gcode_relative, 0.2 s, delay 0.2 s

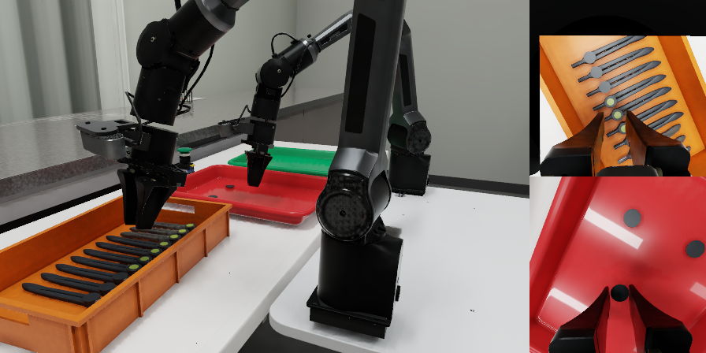R 282 -34 49, 9 20 -98, 50 -86 -13, 20. L 291 316 85, 14 24 -96, 93 -37 5, 26. Camera -89 745 293, 39 -88 -27, -91 -41 0

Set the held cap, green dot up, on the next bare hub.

T1 G91 G1 X-5.8 Y1.6 Z24.4 A6.0 B1.0 C-0.9 S14.2
T2 G91 G1 X-7.6 Y-21.8 Z14.5 A-6.5 B0.1 C0.2 S32.0
